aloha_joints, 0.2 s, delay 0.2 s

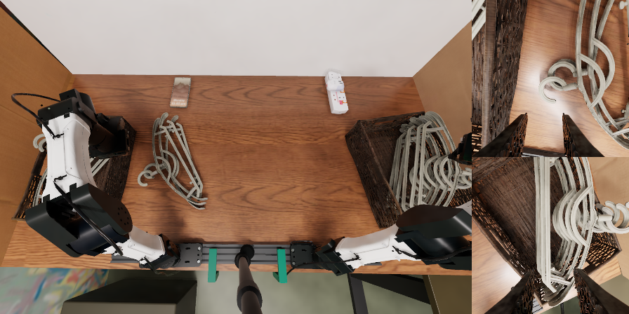R joints -49 108 126 -91 1 -31, 253 -541 291, 19 -24 -95, -32 -93 17, 31. L joints 26 104 93 -77 2 14, 309 399 168, 5 1 -100, 22 -97 1, 31. Camera 61 31 791, 36 1 -93, 1 -100 -1
[0.446, 1.815, 1.621, -1.338, 0.035, 0.251, 0.35, -0.848, 1.879, 2.204, -1.583, 0.012, -0.549, 0.35]

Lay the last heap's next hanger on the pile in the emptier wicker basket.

[0.342, 1.755, 1.570, -1.369, 0.137, -0.083, 0.36, -0.848, 1.879, 2.204, -1.583, 0.012, -0.549, 0.36]
